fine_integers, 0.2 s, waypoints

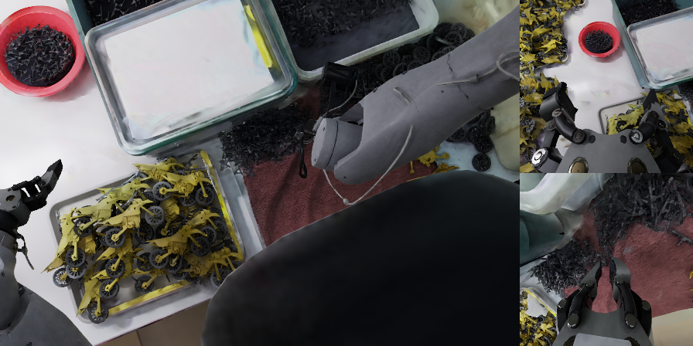R 358 -184 54, 37 -15 -92, -55 -83 -8, 13. L 457 348 211, 80 -22 -56, -27 -96 -1, 121. Camera 194 29 944, 14 -6 -99, -37 -93 0
35847,-18416,5398,29008,-9050,6281,1278,45663,34769,21140,26463,-3684,14080,12060

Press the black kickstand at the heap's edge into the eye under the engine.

35874,-16072,5251,29101,-8982,6398,1298,45663,34769,21140,26463,-3684,14080,12060
